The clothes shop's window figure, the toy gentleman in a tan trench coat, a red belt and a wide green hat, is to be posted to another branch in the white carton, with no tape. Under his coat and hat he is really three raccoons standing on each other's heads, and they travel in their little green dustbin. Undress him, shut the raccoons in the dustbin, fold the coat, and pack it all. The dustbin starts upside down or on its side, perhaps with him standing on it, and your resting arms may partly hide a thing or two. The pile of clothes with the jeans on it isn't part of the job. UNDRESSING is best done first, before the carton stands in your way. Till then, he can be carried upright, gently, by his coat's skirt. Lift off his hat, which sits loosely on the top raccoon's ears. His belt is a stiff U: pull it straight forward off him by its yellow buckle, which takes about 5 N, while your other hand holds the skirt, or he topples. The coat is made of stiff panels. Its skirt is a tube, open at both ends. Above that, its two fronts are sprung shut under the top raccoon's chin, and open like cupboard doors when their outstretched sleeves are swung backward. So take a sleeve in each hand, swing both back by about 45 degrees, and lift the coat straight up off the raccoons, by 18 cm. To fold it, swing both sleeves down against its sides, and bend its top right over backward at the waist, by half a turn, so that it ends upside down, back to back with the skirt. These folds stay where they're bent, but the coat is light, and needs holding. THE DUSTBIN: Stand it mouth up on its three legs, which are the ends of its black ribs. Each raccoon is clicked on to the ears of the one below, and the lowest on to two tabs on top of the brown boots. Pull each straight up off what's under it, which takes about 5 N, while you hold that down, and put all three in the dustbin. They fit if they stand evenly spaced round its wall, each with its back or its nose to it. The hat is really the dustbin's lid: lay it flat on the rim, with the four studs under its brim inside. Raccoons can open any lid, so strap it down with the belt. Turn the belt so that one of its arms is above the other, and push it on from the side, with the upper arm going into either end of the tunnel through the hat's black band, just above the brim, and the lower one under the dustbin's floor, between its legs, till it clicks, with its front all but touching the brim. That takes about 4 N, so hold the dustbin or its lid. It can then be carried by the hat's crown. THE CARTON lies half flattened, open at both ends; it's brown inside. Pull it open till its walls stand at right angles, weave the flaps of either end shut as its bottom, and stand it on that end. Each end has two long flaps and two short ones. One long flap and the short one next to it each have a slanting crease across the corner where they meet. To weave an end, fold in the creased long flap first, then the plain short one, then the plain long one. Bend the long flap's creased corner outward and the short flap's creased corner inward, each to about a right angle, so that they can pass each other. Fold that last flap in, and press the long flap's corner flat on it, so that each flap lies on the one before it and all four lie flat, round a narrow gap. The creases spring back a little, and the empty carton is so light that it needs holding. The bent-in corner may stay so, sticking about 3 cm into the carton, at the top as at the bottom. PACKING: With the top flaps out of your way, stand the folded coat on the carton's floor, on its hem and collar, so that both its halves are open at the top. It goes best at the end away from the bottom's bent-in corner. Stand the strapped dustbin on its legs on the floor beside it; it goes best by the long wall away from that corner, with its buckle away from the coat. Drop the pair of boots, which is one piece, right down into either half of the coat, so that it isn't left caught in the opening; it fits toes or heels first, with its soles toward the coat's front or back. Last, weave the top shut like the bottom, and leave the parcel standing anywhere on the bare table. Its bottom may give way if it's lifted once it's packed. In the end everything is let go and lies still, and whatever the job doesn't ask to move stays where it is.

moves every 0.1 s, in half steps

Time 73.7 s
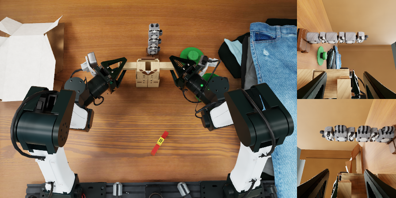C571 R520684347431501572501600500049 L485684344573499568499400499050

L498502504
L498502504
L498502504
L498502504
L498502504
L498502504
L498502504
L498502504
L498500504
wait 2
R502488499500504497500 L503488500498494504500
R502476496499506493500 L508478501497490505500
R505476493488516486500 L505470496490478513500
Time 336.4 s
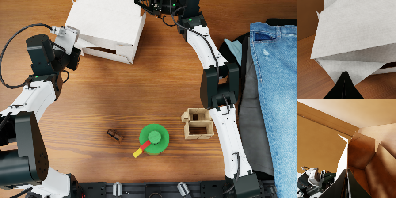C571 R491675398402502519509593535002 L440686365519550585593518469000

R493504495 L487540516509492474500
R496504495 L505516535514494473500
R496504495 L522492552517498473500
R496504495 L521484553515496477500
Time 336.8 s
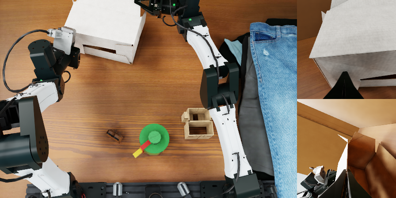C571 R491675399402502519509593535002 L439689369521540589596508474000

R495504494 L513484557513490481500
R494504492 L514480551511492485500
R493504488500494500498 L517482543509496489500
R493504485500492500498 L514502517502500493500
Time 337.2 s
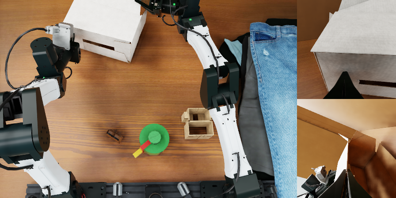C571 R491675400403502522510593535002 L438689374519536591598502479000

R492504484500490500498 L510522497495504497500
R492504481500490500498 L510520494494506499500
R492504481500490500498 L512518495496506501500
R492504484500490500498 L508498485498506501500
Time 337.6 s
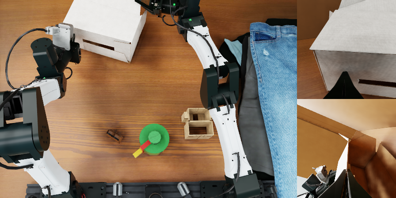C571 R491675400402502522510593536002 L438690374519536591598500480000

R492504484499490498498 L507478474500506503500
R493504485500490500498 L504466445498506504500
R495502491 L500440425499506506500
R495502494 L491426414502504509500
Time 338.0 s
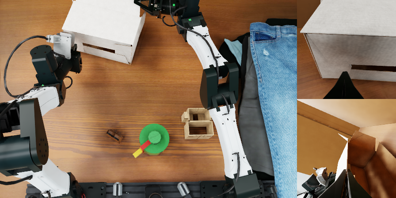C571 R490675398402502518508593536002 L440692365521543588597497478000

R497504497 L482430410503504510500
R498504501 L485446429503504510500
R498504501 L490458448503504510500
R498504501 L494480474502504509500
